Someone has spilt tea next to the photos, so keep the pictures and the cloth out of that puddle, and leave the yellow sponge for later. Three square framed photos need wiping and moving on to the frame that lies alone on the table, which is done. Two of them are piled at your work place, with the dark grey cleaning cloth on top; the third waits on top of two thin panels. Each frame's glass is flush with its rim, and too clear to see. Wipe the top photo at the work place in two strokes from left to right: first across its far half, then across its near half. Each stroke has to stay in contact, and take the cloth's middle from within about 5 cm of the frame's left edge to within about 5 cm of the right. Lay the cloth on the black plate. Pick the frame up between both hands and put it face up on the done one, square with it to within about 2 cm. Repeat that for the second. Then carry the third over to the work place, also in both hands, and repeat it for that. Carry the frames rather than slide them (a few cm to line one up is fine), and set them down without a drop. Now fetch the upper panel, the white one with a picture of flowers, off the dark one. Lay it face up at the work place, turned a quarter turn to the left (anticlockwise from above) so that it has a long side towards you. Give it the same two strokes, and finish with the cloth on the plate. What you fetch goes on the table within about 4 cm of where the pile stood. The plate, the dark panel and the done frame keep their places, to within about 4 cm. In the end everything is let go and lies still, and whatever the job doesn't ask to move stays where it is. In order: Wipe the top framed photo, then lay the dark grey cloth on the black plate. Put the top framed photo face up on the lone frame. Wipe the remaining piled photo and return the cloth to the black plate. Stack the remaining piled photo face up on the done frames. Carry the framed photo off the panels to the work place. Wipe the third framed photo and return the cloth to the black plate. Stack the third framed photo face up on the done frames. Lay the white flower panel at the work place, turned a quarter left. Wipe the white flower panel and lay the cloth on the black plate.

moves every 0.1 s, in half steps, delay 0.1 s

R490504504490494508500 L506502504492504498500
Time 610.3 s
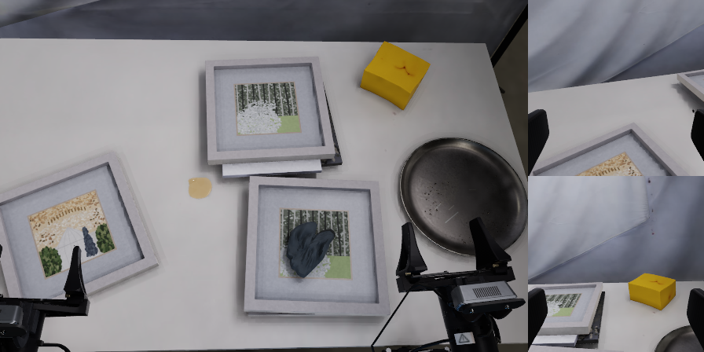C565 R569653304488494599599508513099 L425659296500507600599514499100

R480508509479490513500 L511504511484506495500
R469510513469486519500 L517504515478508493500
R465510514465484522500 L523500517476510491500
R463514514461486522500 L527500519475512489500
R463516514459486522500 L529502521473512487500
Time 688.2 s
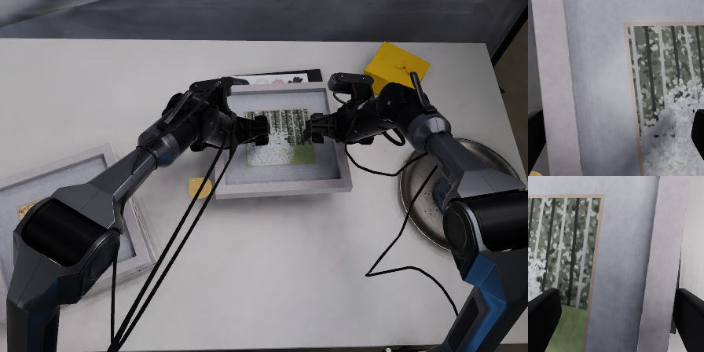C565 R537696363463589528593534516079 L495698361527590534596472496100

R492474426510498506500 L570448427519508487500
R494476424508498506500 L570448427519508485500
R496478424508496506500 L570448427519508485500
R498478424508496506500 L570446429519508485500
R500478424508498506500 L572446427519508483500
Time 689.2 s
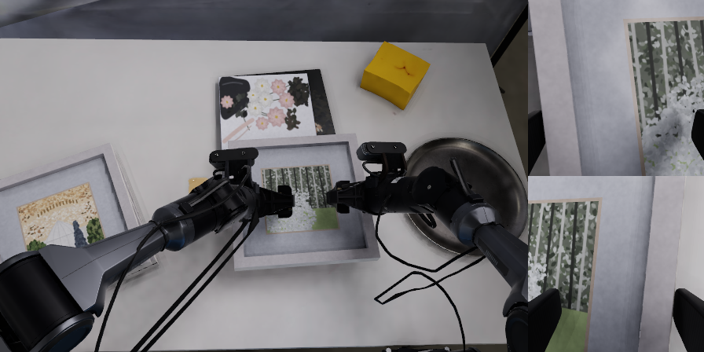C565 R546695329463587533593533516079 L504698327524591535597476495100

R506488420502498506500 L576444430517512477500
R506490420502498506500 L578444430517512475500
R504502428500496506500 L577454438515514475500
R501514432498496506500 L573466445515514477500
R495526448498494506500 L568478467513514477500
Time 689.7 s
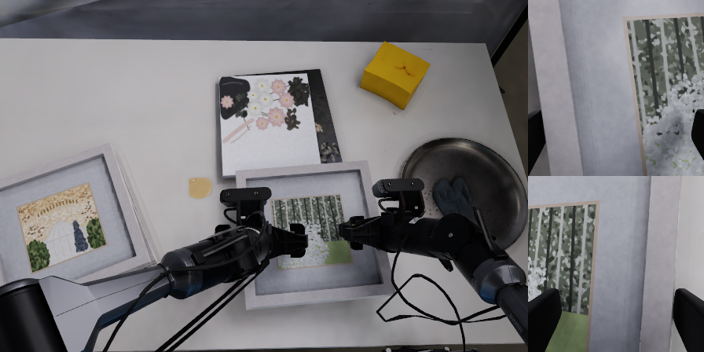C565 R551695314464586536593533515079 L509698311523590536597477495100

R490536463498494506500 L567488483513514475500
R485536479498494508500 L564492497513514473500
R483536487498494508500 L564496501511516475500
R479532489496492508500 L564494501509516474500
R477528489496492510500 L564490501509518476500
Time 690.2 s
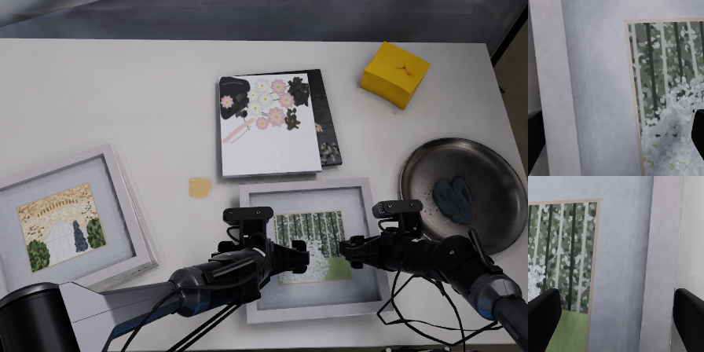C565 R552703310463586536593533516079 L510705307523589538597477495100

R475522489496490510500 L562486501509518476500
R473520487497490512500 L562482501509518476500
R471516485495490512500 L560482499507518476500
R469514482495490512500 L558484497507516478500
R469510484495490512500 L554486497505516480500
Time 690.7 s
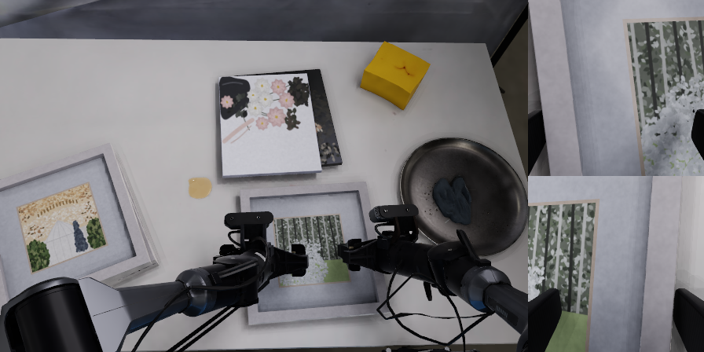C565 R552709310464586536593533515079 L510710307524589538597477495100

R469508484497488512500 L548488498505514482500
R479506487498490508500 L530494499505512488500
R489506489496494504500 L516502503502508494500
R496504490496496504500 L502504502502506498500
R506504490496496502500 L490506504500506500500
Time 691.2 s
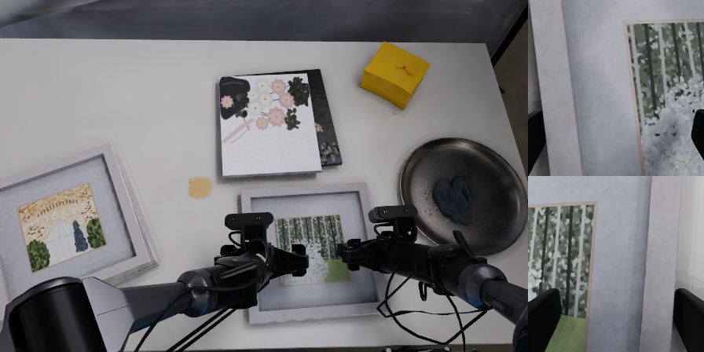C565 R552710311465586538594532515079 L511711308524589539597476495100

R518498491 L478502503
R530494491 L468496504
R532460494 L462462506
R528428497500498498500 L458432508
R518442495 L463444510
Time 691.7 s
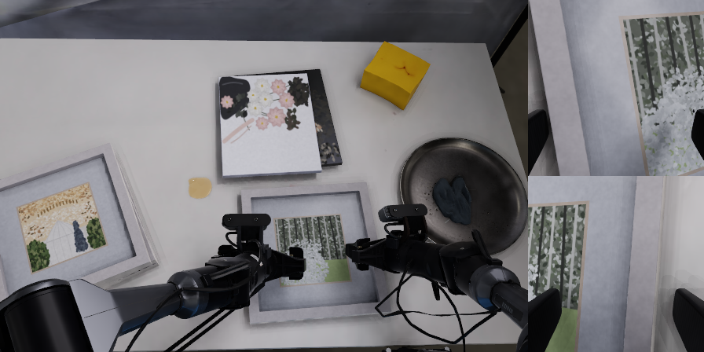C565 R556706311463585537593534516079 L510708306529588538596473490100

R514476491 L467474510502496506500
R510496490 L471494513502496508500
R508500496 L477498513502498506500
R508498498 L477498513502498506500
R508498498 L479496513
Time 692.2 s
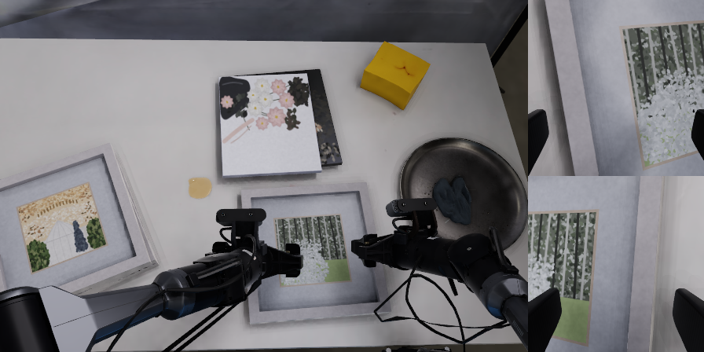C565 R557701310463586536593534516079 L508703306528588538596474490100

R506500498 L481498511
L488500507
L494502504
L496502500
hold
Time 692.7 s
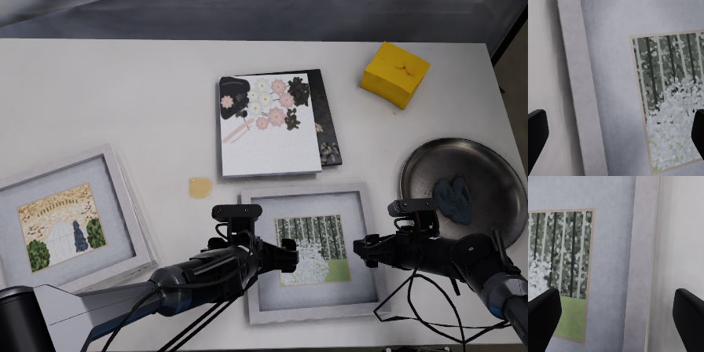C565 R558701310464586536593533516079 L506702308526589539597475491100

hold
R525494515498504496520 L476494505500502500500
R551490531496506490520 L453486510502504500500
R560490535497508488511 L447482511502506500500
R566494535493510486500 L447480509500508500500
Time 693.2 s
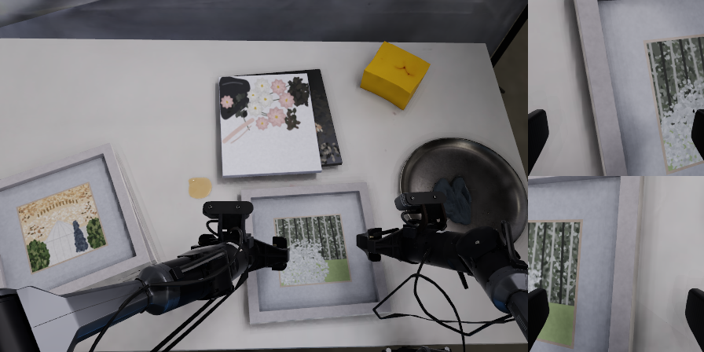C565 R563699313467587537594530514097 L500701309525589539597477490100

R568496537493510486500 L447478511500508498500
R568494537491512486500 L447478511500508498500
R570494537493512486500 L445478511500508498500
R572494540493512486500 L443476513502510498500
R570496537493510488500 L445478513502510498500
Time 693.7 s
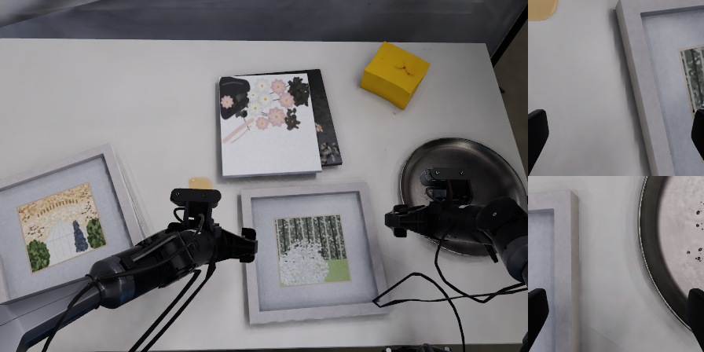C565 R577697322479591536598520507098 L488696311526589537596478485100

R572494540493510486500 L443478513500510500500
R572494542493512486500 L441478511500508500500
R570494539493512486500 L441480509500508500500
R566496535493512488500 L444482507500508500500
R559498531493510488500 L452484508500508502500
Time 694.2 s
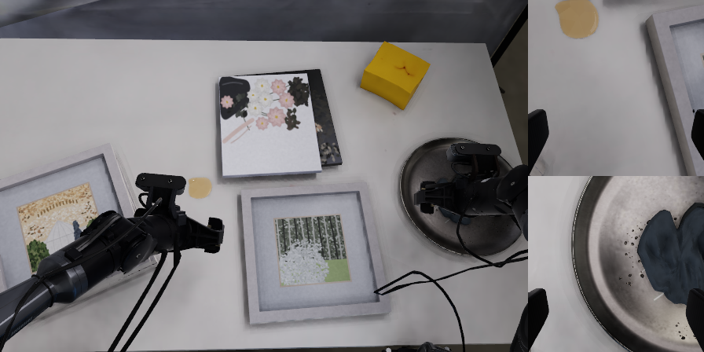C565 R592695331491594533600509499098 L475691314529589536595478479100

R551500527494508490500 L460486506500506502500
R541502522494508492500 L468490506
R533504518496506494500 L474492505500504500500
R521504513496506498500 L484494503
R514512509 L488494501
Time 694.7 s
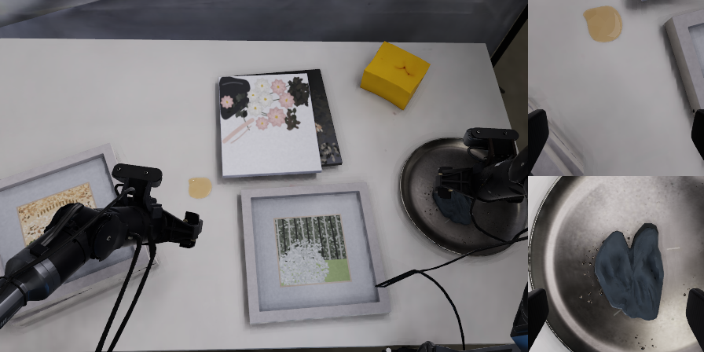C565 R601694336499595531600502495098 L467688316529589535595479476100

R508520504 L490496502
R506524502 L490496504
R506524504500502498500 L490496504500502498500
R506524506 L490494504
R504526506 L490494504
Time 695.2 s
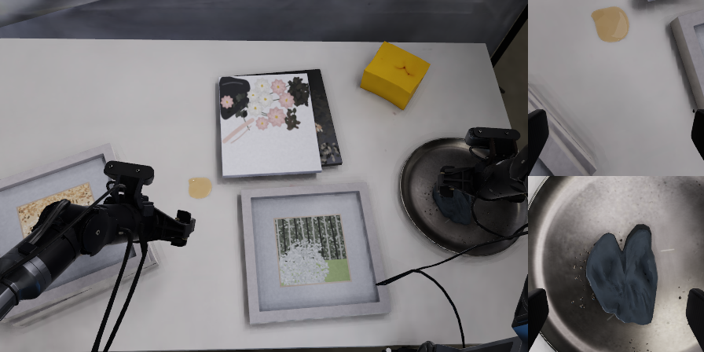C565 R603696337500596529600502493098 L464687316529589535594479474100

R502520504 L496496502
R500514502
R500512500
R500510500
R500510500
R500510502
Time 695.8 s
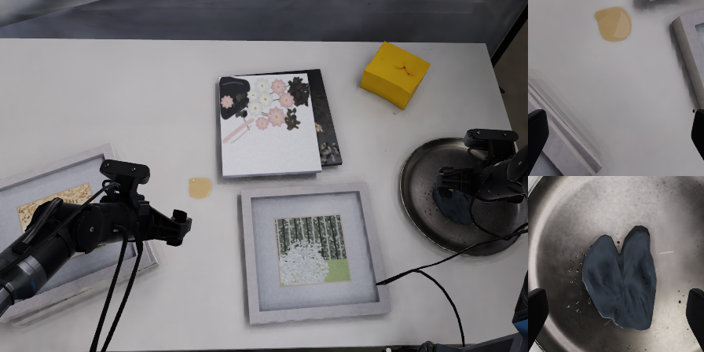C565 R603698337501596530600502493098 L463687316530589534594479474100

R500508500
R498506500
hold
hold
hold
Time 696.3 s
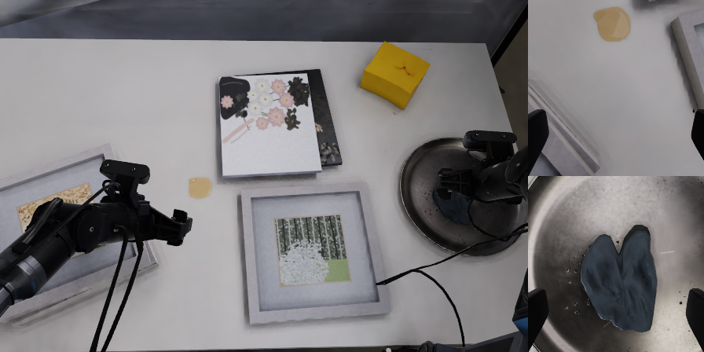C565 R603699337501596530600501493098 L463687316530589534594478474100

hold
R500518510494500500500
R501538520486500501500
R501548520488500501500
R501548516492498500500
R500542510
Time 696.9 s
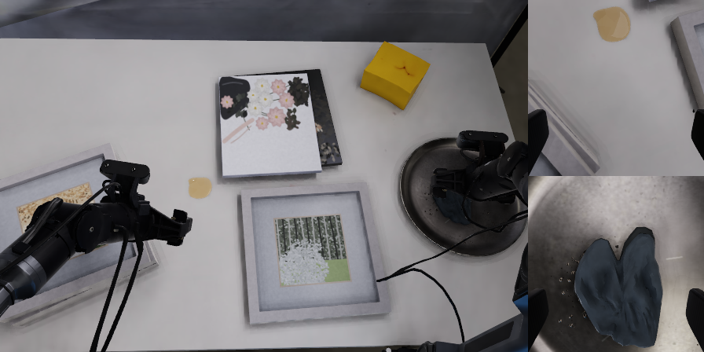C565 R604706339500597523600502492098 L463687316530589534594478474100

R502536510
R500520506500500498463
R500510502500500500463
R498502502500498500477
R500500502500498500489
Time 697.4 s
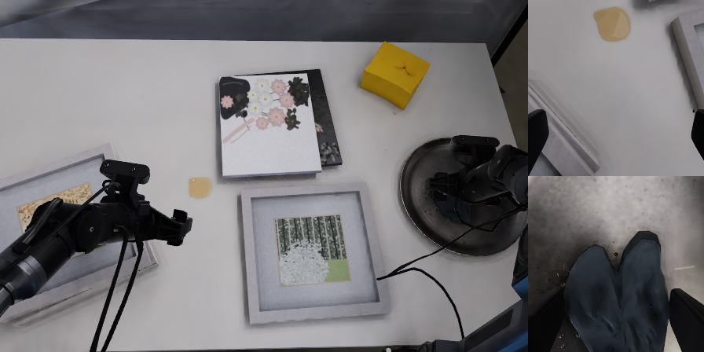C565 R604711340501597522600501492073 L463687316530589534594478474100

R498500502500500500489
R498500502500498500489
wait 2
R496462500
R494424498
R484420497
R478432497
R454460492
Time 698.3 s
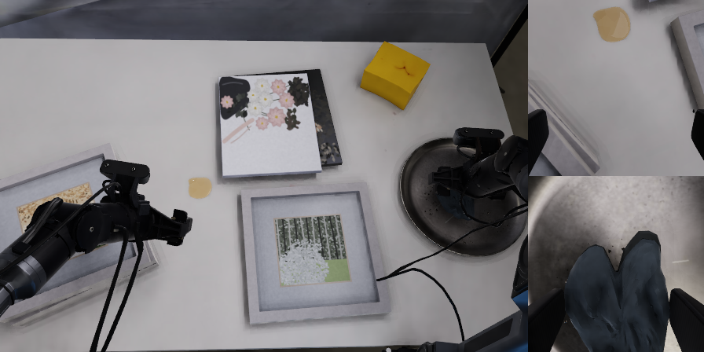C565 R602703340500598522600502493073 L463686316530589534594478474100

R434476489500498500490
R421486484
R417490480500498500490
R419492480
R421492484502498500490
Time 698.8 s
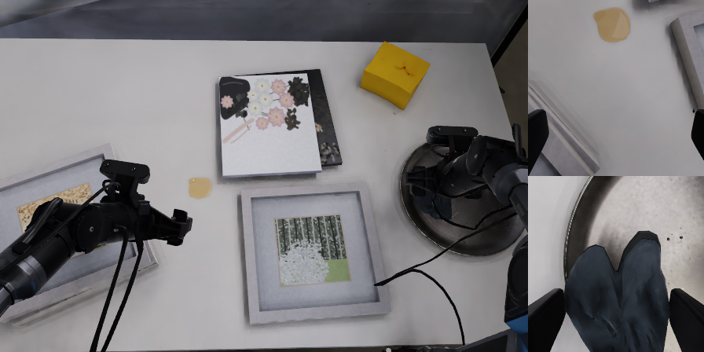C565 R587700337499598521600502496073 L463686316530589535594478474100

R420492488
R422490490
R420490488504500500490
R420490488504498500490
R422492488
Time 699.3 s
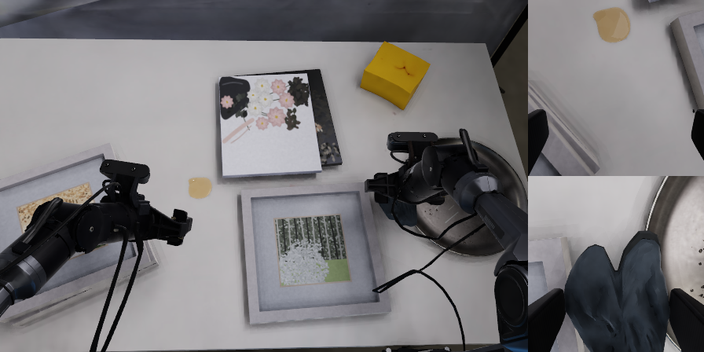C565 R569701334499598520600502499073 L463686316530589535594478474100

R422492488504498500490
R420492490
R420492490504500500490
R420492490504500500490
R420494490502498500490
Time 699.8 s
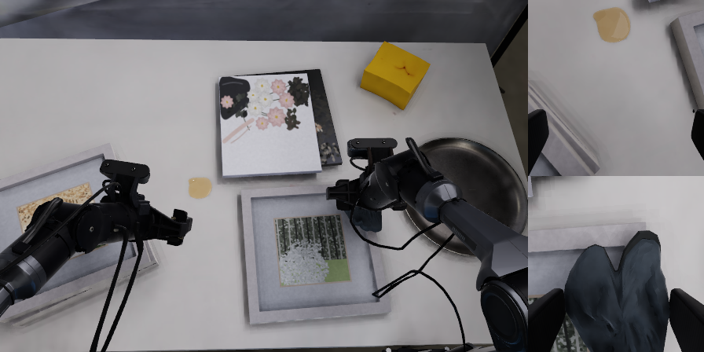C565 R552700331498598521600502501073 L463686316530589535594478474100

R422494490
R420496490500500500490
R420496488500500500490
R422496488
R422494488500498500490
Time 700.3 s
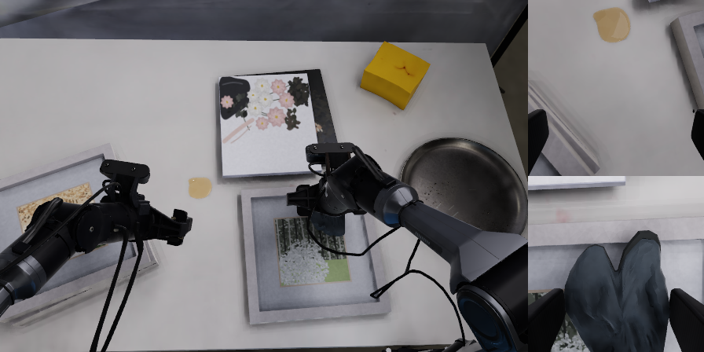C565 R534701329497598522600502504073 L463686316530589535594478474100

R420494488
R422494488
R424496490500500498490
R434496491500498498490
R444494493
